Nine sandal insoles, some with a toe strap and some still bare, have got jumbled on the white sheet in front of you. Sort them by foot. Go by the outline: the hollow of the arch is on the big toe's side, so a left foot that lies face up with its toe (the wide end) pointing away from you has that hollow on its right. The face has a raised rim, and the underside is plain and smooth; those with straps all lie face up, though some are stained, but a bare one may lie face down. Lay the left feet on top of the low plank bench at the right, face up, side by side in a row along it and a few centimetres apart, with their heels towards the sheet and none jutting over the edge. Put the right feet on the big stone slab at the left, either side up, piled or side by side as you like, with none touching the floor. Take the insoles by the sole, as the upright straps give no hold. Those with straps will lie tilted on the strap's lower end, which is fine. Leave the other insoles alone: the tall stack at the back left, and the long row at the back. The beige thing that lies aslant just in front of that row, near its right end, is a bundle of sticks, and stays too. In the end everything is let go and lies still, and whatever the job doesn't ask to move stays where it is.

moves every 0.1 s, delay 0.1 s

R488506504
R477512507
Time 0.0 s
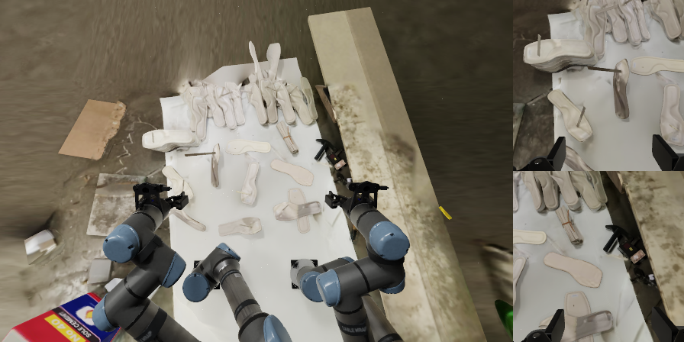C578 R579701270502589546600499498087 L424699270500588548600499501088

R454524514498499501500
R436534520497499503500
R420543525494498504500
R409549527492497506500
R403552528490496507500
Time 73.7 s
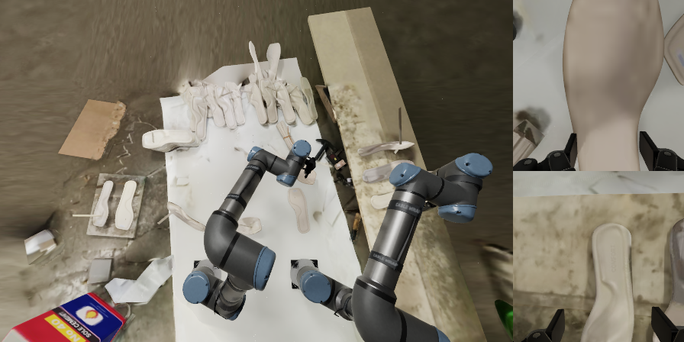C578 R656726267502598482482518597087 L547789314500600500458500409066

L501497501
hold
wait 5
L496487498
L492473498
L471457492499503500490
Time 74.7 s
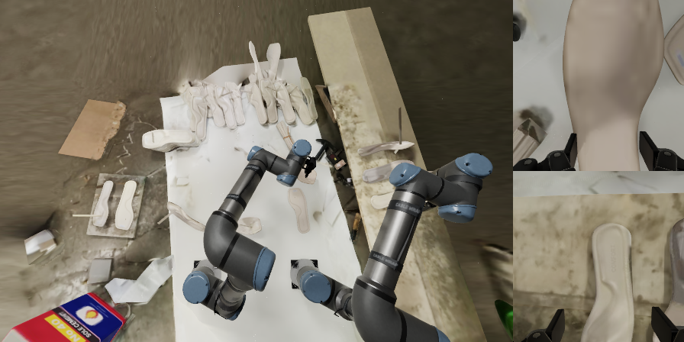C578 R656726267502598482482518597087 L546786314500600500458500409066

L450446488499505500490
L426448482499509500490
L408455476499512500490
L395467473499515500490
L388477471499517500490
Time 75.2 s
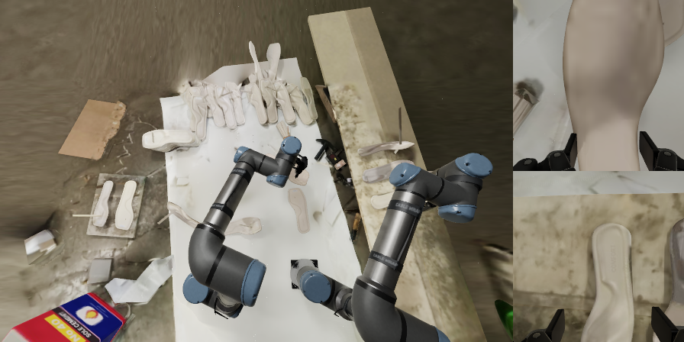C578 R656726267502598482482518597087 L524771311500600499449499414066

L384487469499519500490
L383493469499520500490
L382497469499521500490
L381500468499521500490
L381501468499521500490
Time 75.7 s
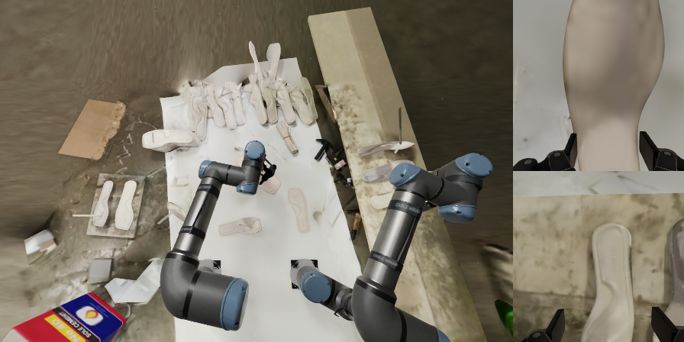C578 R656726267502598482482518597087 L492768304499600499434499425066

L381501468499521501490
L381502468499521501490
L381502468499521501490
L381502468499521501490
L381502468499521501490
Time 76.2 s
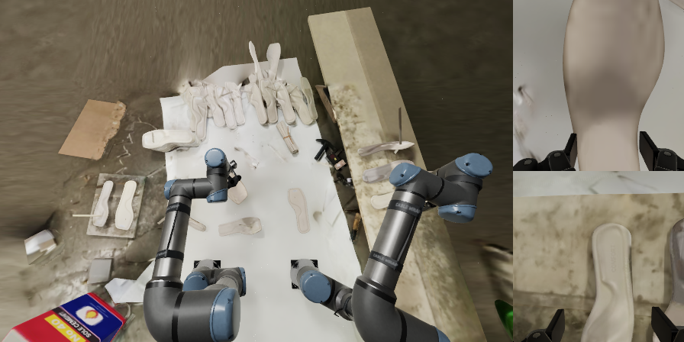C578 R656726267502598482482518597087 L452768296498600498418498443066

L381502468499521501490
L381501468499521500490
L381501468499521500490
L381501468499521500490
L381502468499521501490
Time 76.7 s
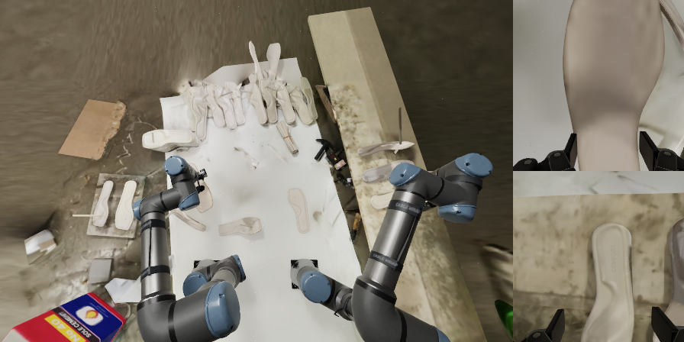C578 R656726267502598482482518597087 L416768288497600498408497462066

L381502468499521501490
L381502468500521501490
L381502468500521501490
L380503469500521501490
L380505469500521501490
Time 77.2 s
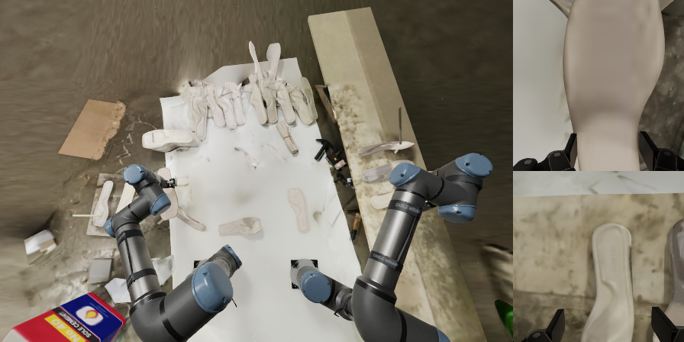C578 R656726267502598482482518597087 L384768281496600499402496481066

L381510469499520501490
L381515469499519501490
L385528470499516500490
L388539471500514500490
L407551475500510500490
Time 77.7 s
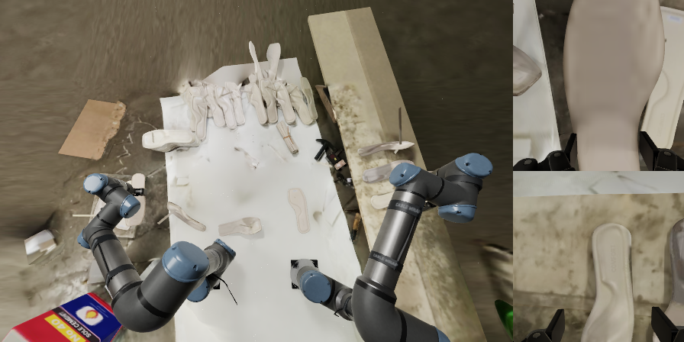C578 R656726267502598482482518597087 L345774274495600499400495502066

L424560479500506500490
L449559486500504500490
L467555491
L482546495
L491538497
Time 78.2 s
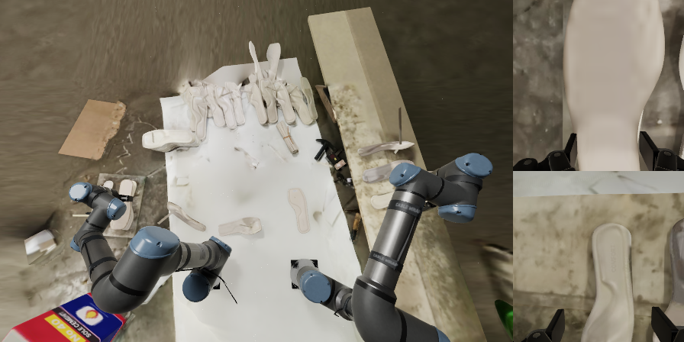C578 R656726267502598482482518597087 L330789270494600499400494506066

L497527498
L499518498
L500511499
L500506499
L501504499
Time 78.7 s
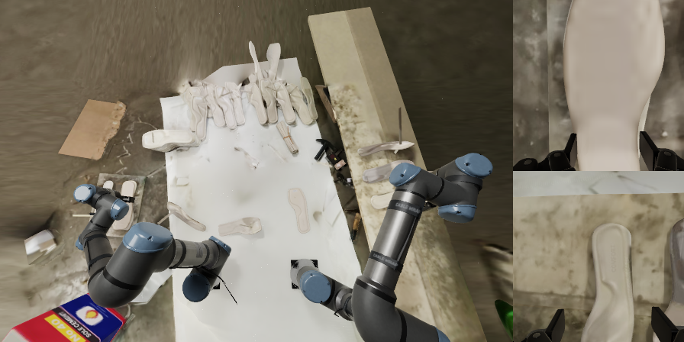C578 R656726267502598482482518597087 L329794270494600499400494507066

L501503499
L501503499
L501503499
L501503499
L501503499
L501502499
L500502500
hold
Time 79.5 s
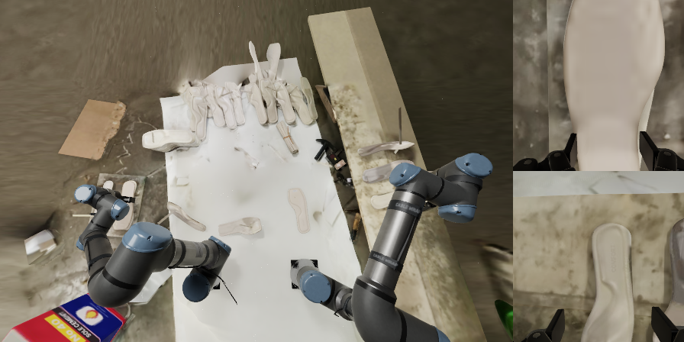C578 R656726267502598482482518597087 L329795270495600499400495507066

hold
hold
hold
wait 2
L500498500500500500522
L500498500500500500522
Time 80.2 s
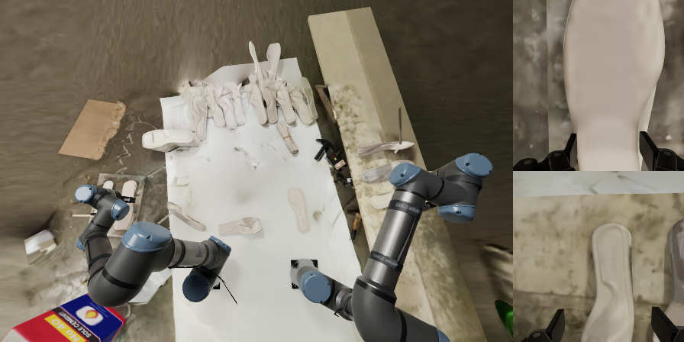C578 R656726267502598482482518597087 L329795270495600499400495507066

L500498500500500500522
L500498500500500500522
L502484500500500500521
L504471500500500500506
L527459499
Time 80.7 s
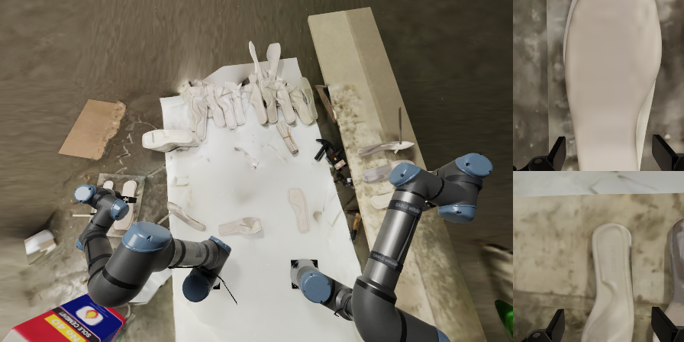C578 R656726267502598482482518597087 L329792270495600499400495507087

L551451498
L578457497500499500500
L598466495
L610477494500497499500
L617487493500496499500
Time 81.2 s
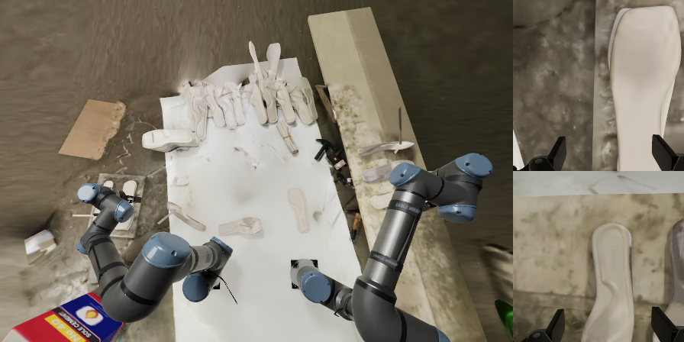C578 R656726267502598482482518597087 L348780269495600499400495506087

L621494493500496499500
L622499493500496499500
L623502493500496499500
L623504493500495499500
L623505492500495499500
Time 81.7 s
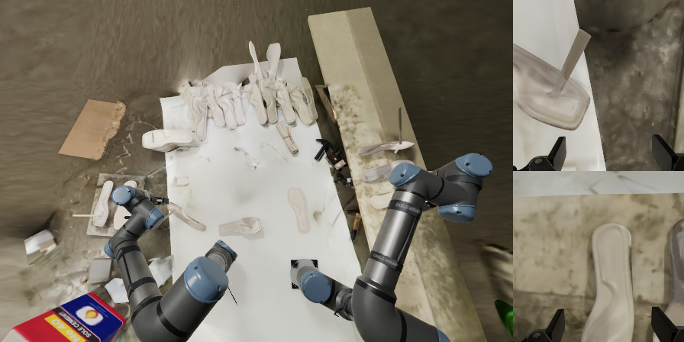C578 R656726267502598482482518597087 L384778266496600499400496501087

L623506492500495499500
L623506492500495499500
L622506492500495499500
L622506492500496499500
L622506491500496499500
